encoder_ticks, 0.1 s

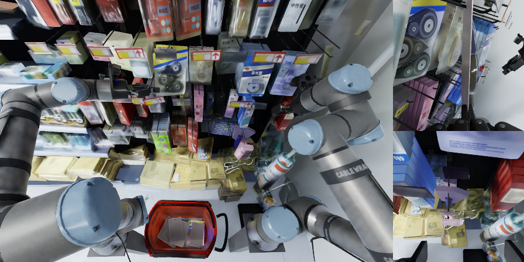R joints -72 -53 -112 -78 82 17, 371 -418 1164, 47 0 -88, -1 -100 -1, 88. L joints -68 -76 -102 -125 14 105, 461 121 1230, 24 -95 -19, -90 -29 32, 3. Camera -115 -31 1662, 63 -2 -78, -2 -100 1
1229,1442,778,1157,2979,2237,88,1275,1182,884,624,2202,3245,3

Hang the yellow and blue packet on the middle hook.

1229,1442,778,1157,2979,2237,88,1264,1237,719,1051,2164,2890,0
